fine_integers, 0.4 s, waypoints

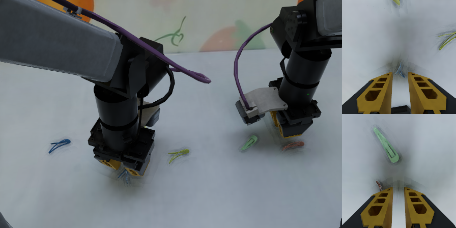R 279 -213 19, -1 0 -100, 99 14 -1, 17. L 209 90 25, -2 1 -100, -40 -92 -1, 25. Camera -113 36 530, 65 -5 -76, -7 -100 0
27897,-21326,1910,-20571,-23645,158,1724,20873,9009,2505,-30662,6362,303,2470

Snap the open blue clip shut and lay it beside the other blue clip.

27821,-21332,1867,-20522,-23664,111,1818,20928,9110,1691,-30684,6634,147,1622
